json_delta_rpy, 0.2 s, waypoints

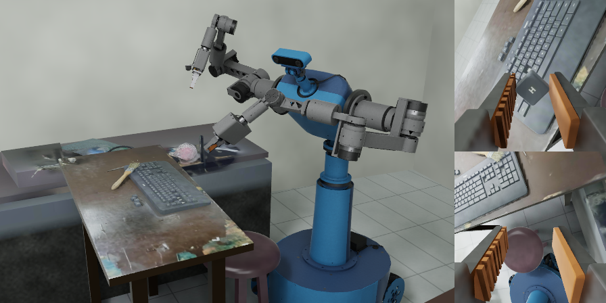R 402 -485 310, 46 1 -89, -54 -79 -29, 30. L 622 -114 176, 57 -51 -64, -82 -25 -52, 21. Base. Camera 1713 1202 784, -63 -70 -34, -75 67 0

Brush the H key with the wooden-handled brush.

{"right": {"position": {"x": 0.1, "y": 0.0, "z": 0.0}, "grip": 0.41}, "left": {"position": {"x": 0.0, "y": -0.2, "z": 0.1}, "grip": 0.26}, "base": {"forward": 1.0, "left": -0.8, "turn_left": -1.2}}
